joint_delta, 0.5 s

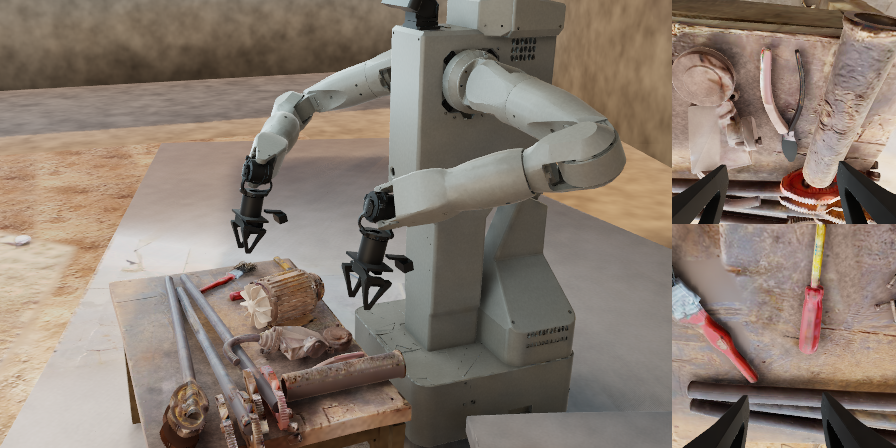R joints -60 -43 84 103 46 33 70, 549 -94 135, 20 3 -98, -14 99 0, 44. L joints 18 86 -47 -126 -54 -32 54, 400 369 166, 24 2 -97, -9 100 0, 67. Camera 959 1764 889, -32 -88 -34, -94 34 0

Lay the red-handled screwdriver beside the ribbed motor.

R499499500502503500499501 L500500500500500500500502
